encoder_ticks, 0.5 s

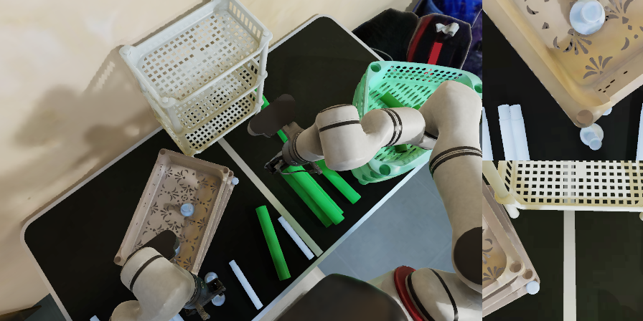R joints 41 80 -107 -118 -121 -105 240, 328 -220 179, 27 1 -96, 4 -100 1, 33. L joints -53 -110 108 102 116 123 -252, 190 97 142, -21 0 -98, -6 -100 2, 46. Camera 190 5 908, 25 -21 -95, -64 -77 0
2515,2953,825,707,672,859,4781,33,1446,795,3282,3210,3370,3442,-824,46

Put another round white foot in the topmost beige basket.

2515,2953,825,707,672,859,4781,33,1454,831,3359,3167,3328,3350,-856,46
